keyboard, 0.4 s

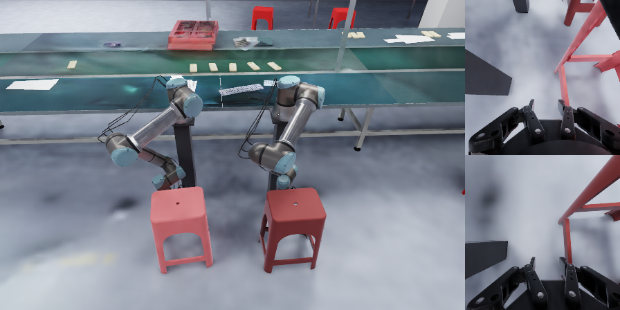R 323 1565 1303, 9 99 9, 7 8 -99, 58. L -344 1566 1305, 30 95 5, 13 1 -99, 58. Camera 1745, 0 64 77, 100 0 0

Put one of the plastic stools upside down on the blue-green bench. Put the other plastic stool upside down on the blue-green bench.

R> f3 s19 k4 q1 x1 L> d2 f5 s21 k3 x1
